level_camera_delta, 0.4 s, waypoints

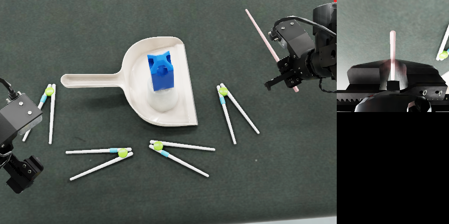R 262 626 320, -8 93 37, -89 10 -45, 7. L -267 553 135, 12 94 31, -71 -14 69, 84. Camera 707, 0 94 33, 100 0 0

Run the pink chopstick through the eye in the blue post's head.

R488471504514463494493 L500500500500500500501
